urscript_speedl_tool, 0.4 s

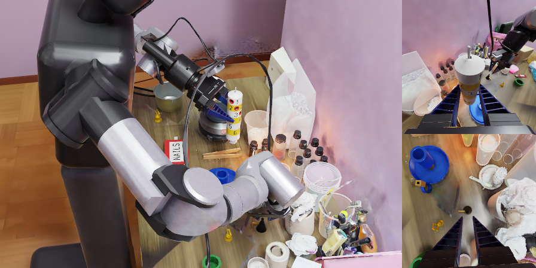R 169 1044 813, 2 91 41, 100 0 -5, 25. L 96 875 1039, 79 36 -50, -53 -2 -85, 40. Camera 1110, 0 67 74, 100 0 0

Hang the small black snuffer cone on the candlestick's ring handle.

speedl(in_tool([-0.001, -0.002, 0.026, -0.11, 0.00, 0.24]), a=5) # right
rq_move(191) # right
speedl(in_tool([0.000, -0.001, 0.000, 0.00, 0.00, 0.00]), a=5) # left
rq_move(255) # left
